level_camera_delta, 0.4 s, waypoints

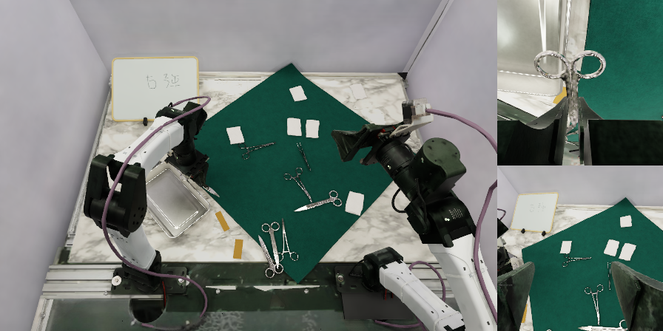R 235 583 421, -41 6 91, 88 28 38, 88. L -137 859 437, -2 100 -3, 62 3 78, 12. Camera 946, 1 87 49, 100 -1 0

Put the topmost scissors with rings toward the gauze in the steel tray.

R500500500 L424534481501516499488
